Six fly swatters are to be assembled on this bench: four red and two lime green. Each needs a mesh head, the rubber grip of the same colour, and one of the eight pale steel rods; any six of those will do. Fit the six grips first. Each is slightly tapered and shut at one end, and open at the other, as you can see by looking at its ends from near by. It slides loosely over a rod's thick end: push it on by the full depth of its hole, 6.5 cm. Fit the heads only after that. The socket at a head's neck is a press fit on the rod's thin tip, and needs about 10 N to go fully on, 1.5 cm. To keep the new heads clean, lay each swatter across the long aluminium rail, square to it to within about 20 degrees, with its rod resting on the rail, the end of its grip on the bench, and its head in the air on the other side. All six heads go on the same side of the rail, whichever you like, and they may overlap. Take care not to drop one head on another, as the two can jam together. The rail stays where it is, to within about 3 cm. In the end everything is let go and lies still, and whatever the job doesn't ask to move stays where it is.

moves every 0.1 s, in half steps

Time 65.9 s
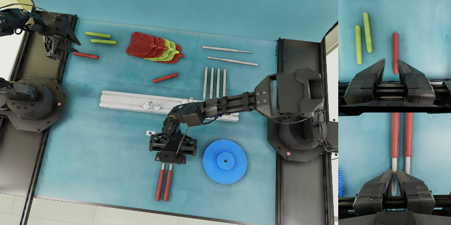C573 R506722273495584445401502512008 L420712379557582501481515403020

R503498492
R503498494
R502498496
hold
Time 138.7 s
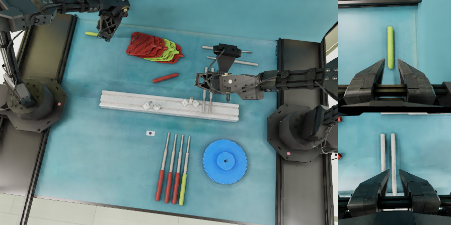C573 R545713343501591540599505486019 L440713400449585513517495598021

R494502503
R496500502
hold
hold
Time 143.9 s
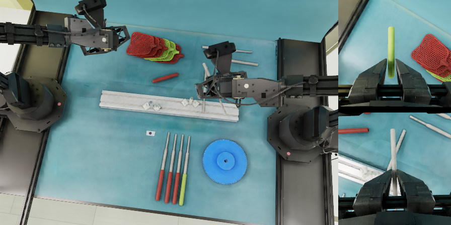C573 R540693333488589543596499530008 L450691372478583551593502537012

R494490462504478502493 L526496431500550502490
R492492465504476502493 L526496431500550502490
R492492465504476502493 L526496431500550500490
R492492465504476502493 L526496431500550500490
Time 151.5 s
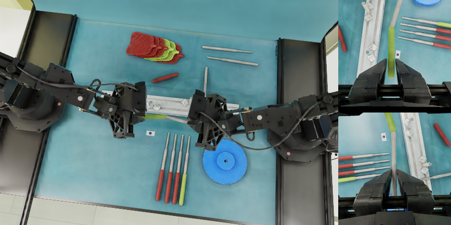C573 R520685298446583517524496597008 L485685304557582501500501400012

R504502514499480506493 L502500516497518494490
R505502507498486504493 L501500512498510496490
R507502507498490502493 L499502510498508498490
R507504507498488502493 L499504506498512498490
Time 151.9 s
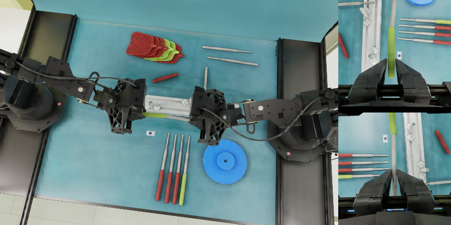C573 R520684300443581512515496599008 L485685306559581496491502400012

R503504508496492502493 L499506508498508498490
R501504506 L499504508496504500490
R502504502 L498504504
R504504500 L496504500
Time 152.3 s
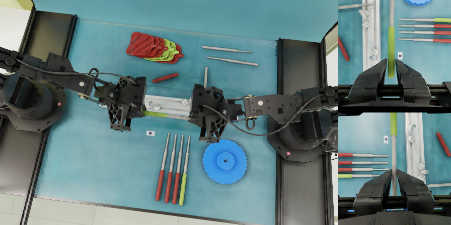C573 R520684301442581509513498599008 L485685307559580493487501401012

R504504500 L498504500
R504504500 L498506500
R504504500 L498504498
R504504500 L498504500
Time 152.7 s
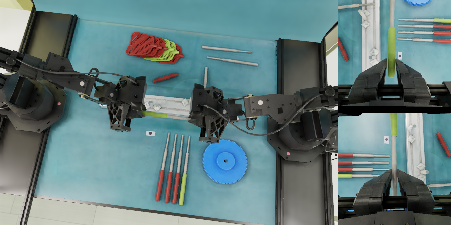C573 R520685301442581509512498599008 L485685307559580492487500401012

R504504500 L498504500
R502502500
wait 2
R490502501 L512500499
R480502502 L522500498
R476500503 L524500497
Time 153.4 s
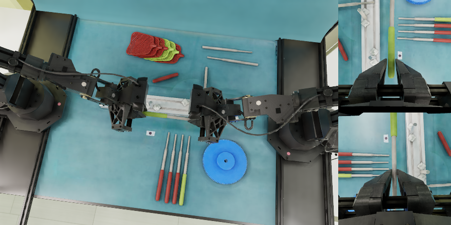C573 R519686302443582509512498599008 L486686307558581493488500401012

R472494503 L526496497
R472492503 L528492495
R472490503 L528494497
R472490503 L528492495
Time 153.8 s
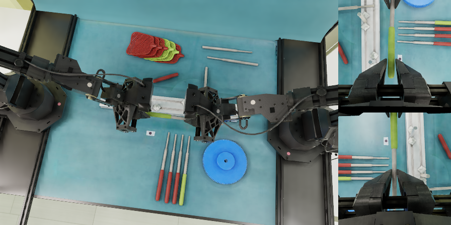C573 R516686302443582509512498599008 L489686306558581493488500401012

R472490503 L526492495
R472490503 L526494495
R478492502 L520494498
R482492500 L514494496
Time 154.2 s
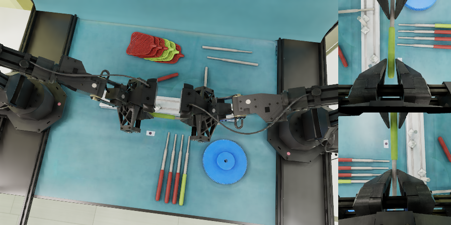C573 R514686302443582509512498599008 L492687306558581493488500401012

R488492501 L510494499
R488492501 L510494499
R488490499 L510492499
R488490499 L510492497
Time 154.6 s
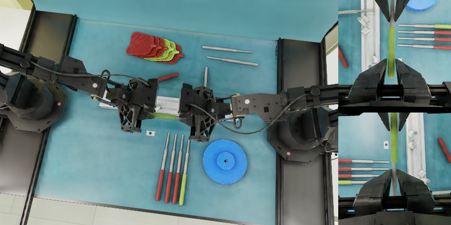C573 R513686302443582509512498599008 L492686306558581492488500401012

R492492501 L506494497
R494494501 L506494497
R494494499 L504496500
R496496500 L504494498
R496494500 L504494498
R496494500 L504494498500500498524
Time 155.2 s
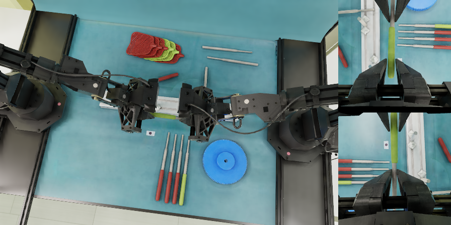C573 R513686302443582509513498599008 L492686306558581493488500401015

R496494500 L504494498500500498524
R496496500 L504496500500500498518
hold
L498504498
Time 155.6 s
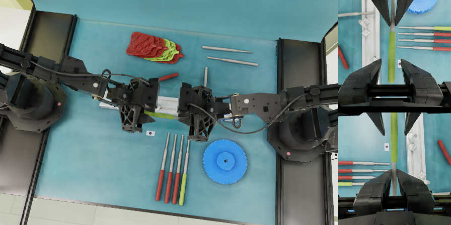C573 R512685302442581509512498599008 L493685306559580493487500401035

hold
L498504500
L502482522500498500500
L507460543500494500500
L509456545500494500500
R513514490500496498493 L508476555500490498485
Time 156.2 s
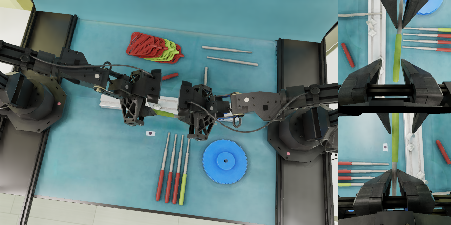C573 R512685303442581509513498599008 L494682311558581494490500401032

R523526473500488498493 L506500570500486498485
R532534464500484500493 L506512588500482500491
R523520475500488500493 L501514558500488502500
R518514480500484500493 L496528551498488504500
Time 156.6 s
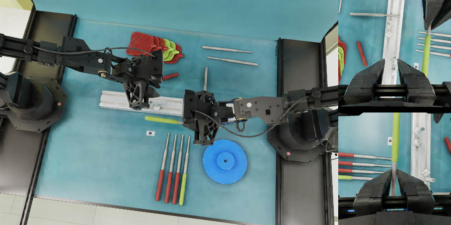C573 R515690299442581505505497600008 L496682323559581499499500400021

R514512478500478500493 L496538555498488504500
R515514476498474500493 L496546573498484504500
R512508485498484500493 L496534553498488504500
R511508487496486500493 L496536551498488504500
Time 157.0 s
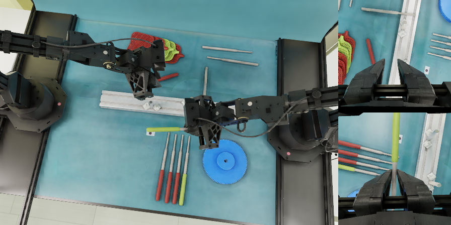C573 R517692295442582496489497599008 L497687333558581504507499400021

R512512483498482500493 L496544555498488504500
R514516478498478498493 L496550571498484504500
R511510487498486498493 L494538553500488504500
R511512487498486498493 L493546541498490504500
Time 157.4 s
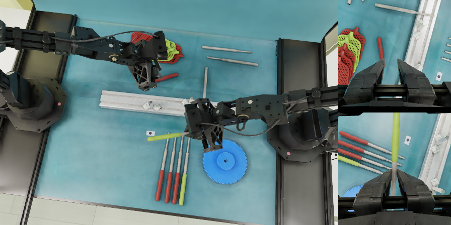C573 R517692292442581489476496597008 L498693344557582508515499401021

R512518483500480496493 L494558539498488504500
R516524478498476496493 L494570551498484504500
R513520486498486496493 L492550537498488504500
R513518486498486496493 L492556519498490504500
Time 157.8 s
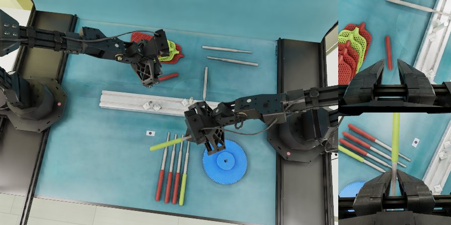C573 R518694288444581482463495593008 L498702351556582512522499403021

R512520481498480496493 L491572507498488504500
R515524476497476494493 L491588507498486504500
R512518485497486494493 L490562501500492504500
R514520480498480496493 L489532495
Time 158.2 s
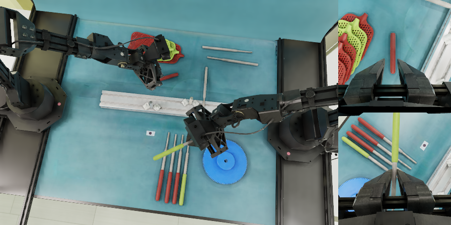C573 R519696285448581475450495586008 L498712353554583516531498405021

R513522472500470498493 L491514491
R514526464498462496493 L493510489
R516526462498462496493 L490510487
R512524462498462496493 L491508489
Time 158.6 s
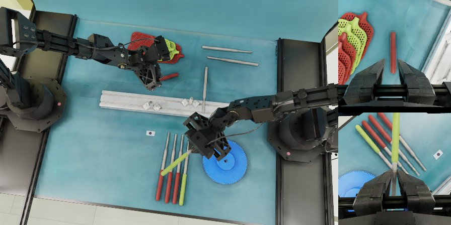C573 R522701279456582464430494572008 L497713353553583516530499405021

R508522463498460498493 L493506491
R508522461498458498493 L495502494
R508522463498460498493
R508524463498460500493
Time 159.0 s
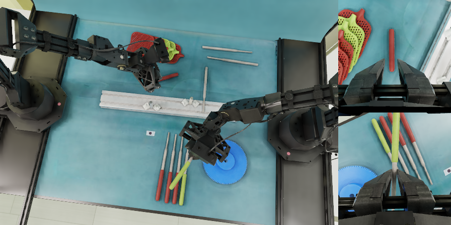C573 R523705274466583455414493551008 L496714352553584516530499405021

R510526463498458500493
R508528465498458498493
R508528465498456498493 L502496500
R509536471498464496493 L502496500
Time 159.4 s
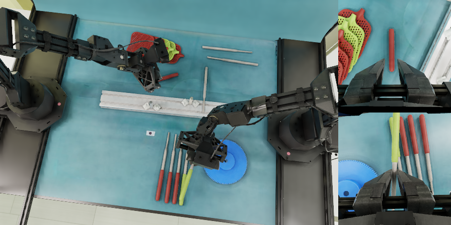C573 R524711270479583448404493527008 L496714352552584516530499405021

R507536475497474494493
R506532479497482494493
R506522483497486494493
R505518487495492494493
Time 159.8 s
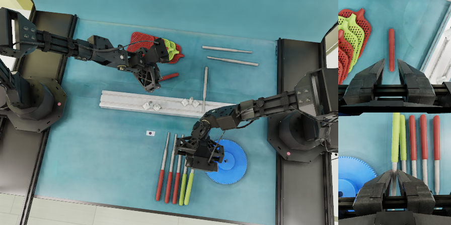C573 R524717268487583446401495516008 L496714352552584516530499405021

R505516491497496494493
R505514493497498494493
R503510492497500494493
R503512492497500494493
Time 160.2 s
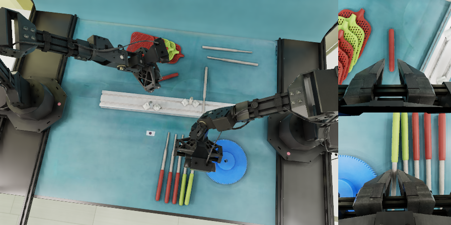C573 R525720268490584446401498515008 L496714352553584516530499405021

R503512492497498494493
R503510492
R505502491
R503498492
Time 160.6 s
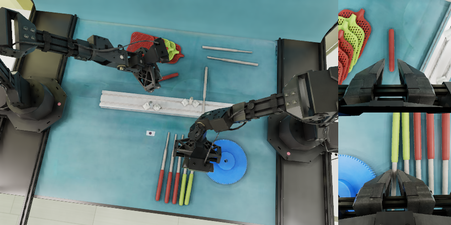C573 R525722268491584446401500515008 L496714352553584516530499405021

R503494492
R505496491
R503494492
R503494492
R503494494
R502496496
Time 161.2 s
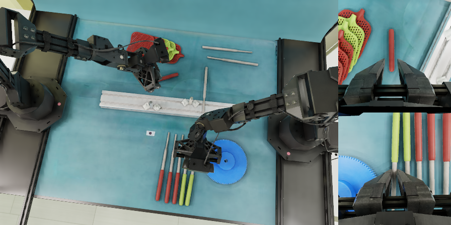C573 R525722267492583445401501515008 L497714352553584516530499405021

hold
hold
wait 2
R500498502500500500514
R500498502500502500511
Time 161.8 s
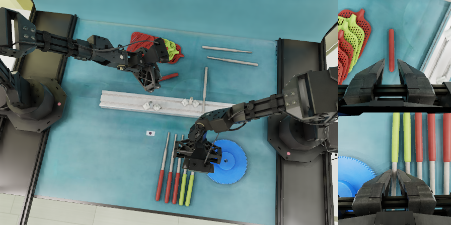C573 R525722266493583445401501515014 L497714352553584516530499405021

R500498500500500500508
hold
R500498500
hold
R500490502500500502500
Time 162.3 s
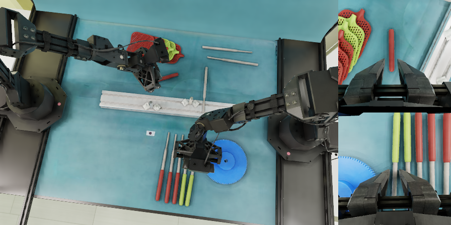C573 R525721266492583445401501514019 L497714352553583516530499405021

R500482500499500506500
R500472500499500508500
R502468502499502508500
R504450504500512504500
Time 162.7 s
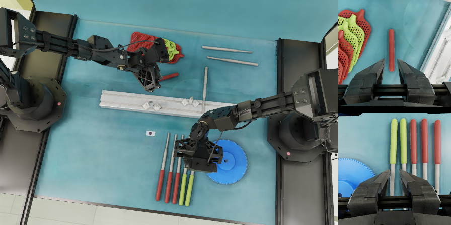C573 R524715266487582445401495515019 L497714352553583516530499405021

R506436503502520500500
R506436503502532498500
R508448503502538496500
R507458509502542496500
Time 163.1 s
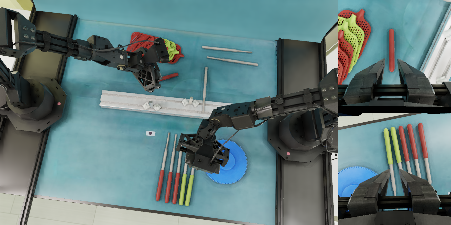C573 R524703267477583449406495535019 L497714352553583516530499405021

R506464515504542496500
R507466523504544496500
R507470529502544496500
R508476537502542496500
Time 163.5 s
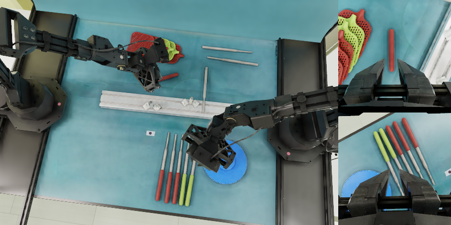C573 R524696271466584458419497559019 L497714352553583516530499405021

R509482543502544496500
R510490549504544496500
R508496555504546496500
R507502560502546496500
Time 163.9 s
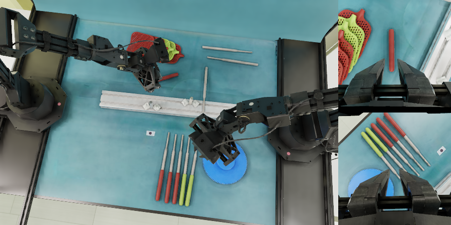C573 R526692278458585469438498579019 L497714352553583516530499405021

R507506560502546496500
R507508560502546496500
R509512559501544494500
R507512562501544494500
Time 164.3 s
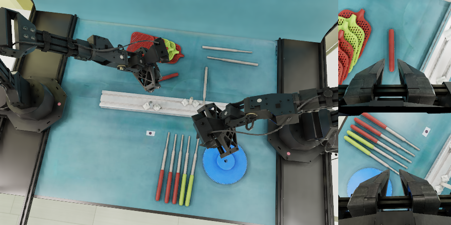C573 R527691287453586481462500593019 L497714352553583516530499405021

R507512562502546496500
R509512559502546496500
R509510557502544496500
R509510559502544496500
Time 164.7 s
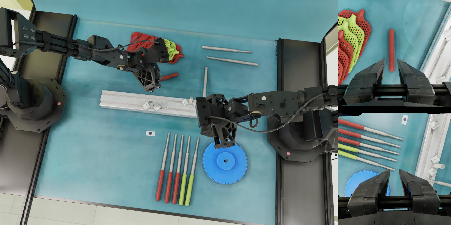C573 R529691296451587494490501600019 L497714352553583516530499405021

R509512559502544496500
R509512559502542496500
R511512559501542494500
R511514559501544494500
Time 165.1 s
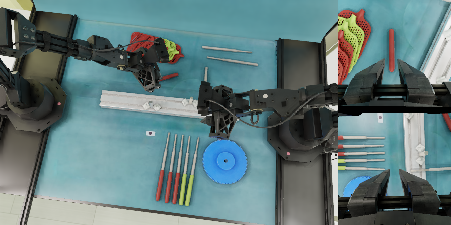C573 R530692305453588507518502598019 L497714352553583516530499405021

R509512559502544496500
R509510559502544496500
R507510558500544496500
R505508560500544496500
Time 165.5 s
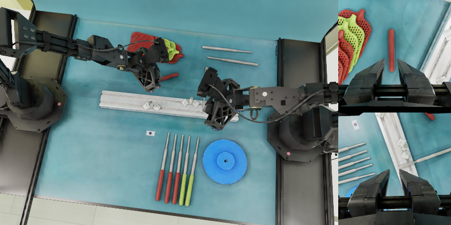C573 R533692314458589519545503589019 L497714352553583516530499405021

R503506560500544496500
R503506560500542496500
R503506560500542496500
R503506560500544498500
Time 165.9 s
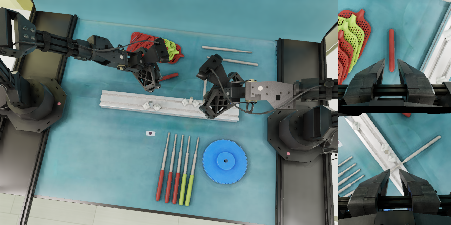C573 R535692323466590528568503573019 L497714352553583516530499405021

R503506560500544498500
R503508560500544498500
R503512560500544498500
R503516558500544498500
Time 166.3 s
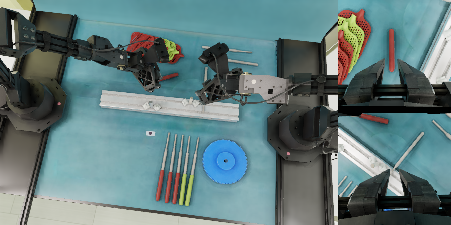C573 R536693332475590535586504551019 L497714352553583516530499405021

R505520558500544496500
R504526554500544496500
R502530552500544498500
R501538544500542498500
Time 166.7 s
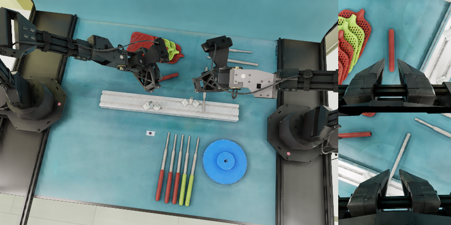C573 R538697339486591539597504525019 L497714352553583516530499405021

R503544540500542498500
R502550532500544498500
R501550524500540498500
R500538516500526498500
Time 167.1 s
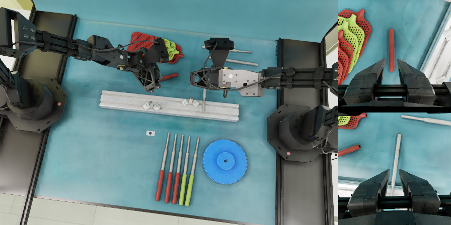C573 R538704343496592540600505500019 L497714352553583516530499405021

R498532514502516498500
R497530512502512500500
R497530510502510500500
R499526510502506498500
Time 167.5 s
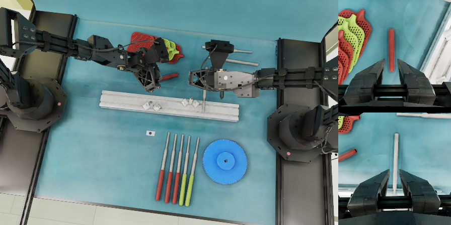C573 R538708343498592540599506491019 L497714352553583516530499405021

R501528508502506496500
R501528508502506498500
R499526508502506498500
R501524508
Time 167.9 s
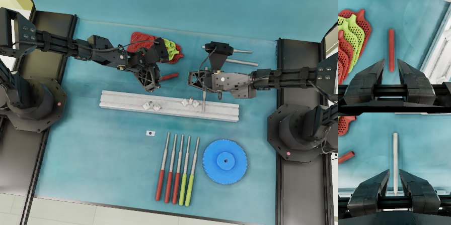C573 R538711344500592540599506487019 L497714352553583516530499405021

R503518506
R501514506
R503512506
R503512506
R503510506
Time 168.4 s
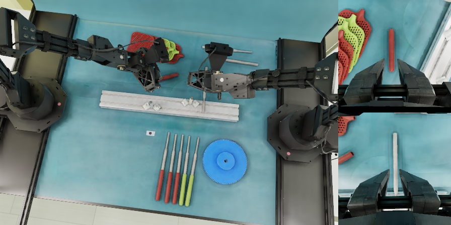C573 R538712344500592540599505487019 L497714352553583516530499405021

R503510506
R502508504
R502506504
hold
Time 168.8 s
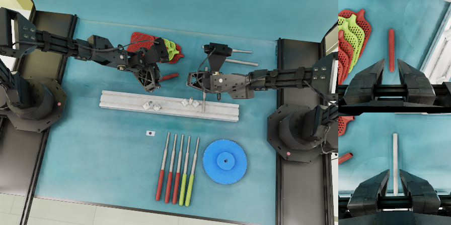C573 R538713344501591541599505487019 L497714352553583516530499405021

hold
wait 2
R502504500 L502510502498500502500
R502508500500502498500 L504524500498498504500
R502512498500502496500 L506534501499496506500
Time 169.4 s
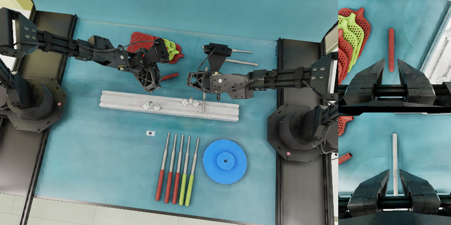C573 R538714345502591541599504487019 L496715352552584516531499405021

R504512498 L506538501499498508500
R500508498 L508530499499500506500
R500508498498498496500 L506524499
R498512496 L504520500498500504500
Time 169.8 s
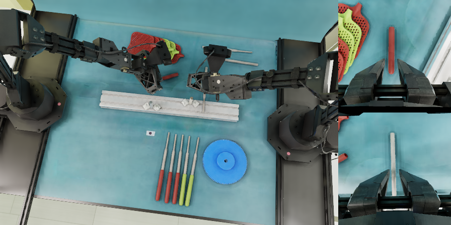C573 R539716344504592540599502486019 L497719352549586516532499405021

R496514496498498496500 L504522500
R496512498 L504522500498500504500
R494512499500500496500 L504524500
R492510501 L504522500499500506500
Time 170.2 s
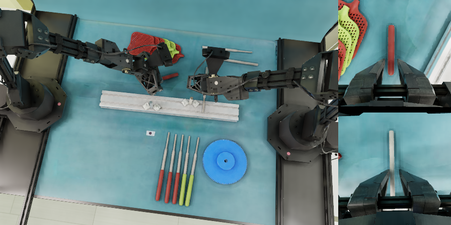C573 R540719344507592539599498486019 L497722352548586515532499405021

R492506501 L504516500
R492498501 L502512500
R492496499 L502510500
R492496499 L502508500
R490494499 L502508500
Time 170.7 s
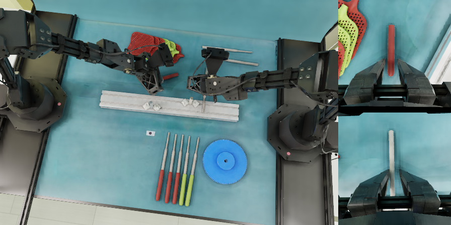C573 R540720344508592539599498486019 L497722352547587515532499405021

R492494499 L502508500
R492496499 L502506500
R494496499 L500504500
hold
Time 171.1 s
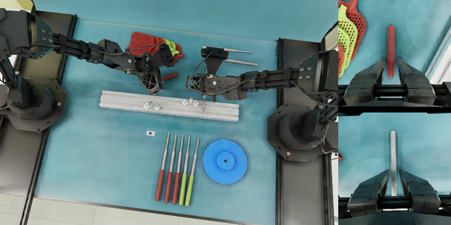C573 R539719345507592539599499486019 L497723352547587515532499405021

hold
L498504498
L498504498
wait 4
R500500500498500500482 L498502498500502500480
R500500500498500500482 L498502498500502500480
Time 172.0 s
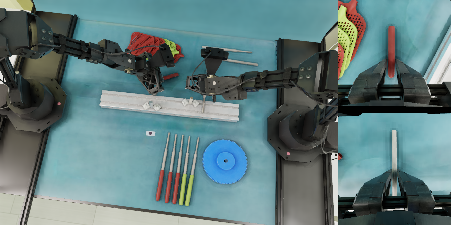C573 R539719344507592539599499486008 L498723352547587515531499405012

R500500502500498500493 L498504498500500500489
R500500502500498500493 L498504498500498500489
R500500502500500500493 L498504500500500500489
R502456502500498500493 L496470500
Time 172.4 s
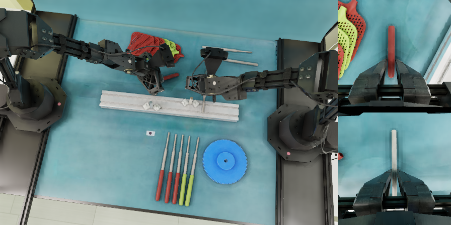C573 R539719344507592539599498487008 L498723352547587515531499405012

R502412502500496500493 L496438500
R498398496504480502493 L500408500
R497408490506468501493 L508386501501502494490
R491424477506460501493 L505384491501504494490
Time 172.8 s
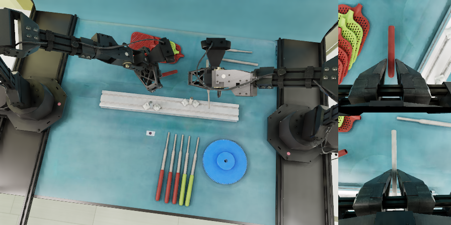C573 R538703344502591541600498501008 L496712351544589514530500405012

R490432465506456501493 L502386482501504494490
R488446451506456501493 L494400464501504494490
R491460443506458501493 L488412451501506494490
R497478456504472500493 L491438461501504494490
